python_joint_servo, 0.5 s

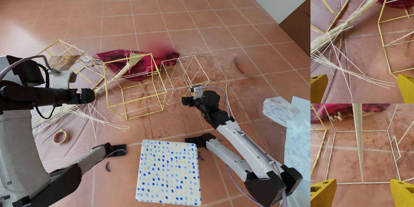R joints 12 55 33 -14 1 1, 306 -246 151, 79 15 -59, 19 -98 0, 72. L joints 12 77 98 -84 6 12, 275 350 303, 47 0 -88, -3 -100 -2, 94. Camera 57 26 690, 36 -6 -93, -9 -100 3
right.servo_j([0.210, 0.962, 0.572, -0.245, 0.026, 0.012])
right.gripper.move(0.072)
left.servo_j([0.204, 1.337, 1.713, -1.464, 0.102, 0.214])
left.gripper.move(0.094)

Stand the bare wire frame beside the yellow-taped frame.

right.servo_j([0.212, 0.726, 0.561, -0.436, 0.024, 0.004])
right.gripper.move(0.077)
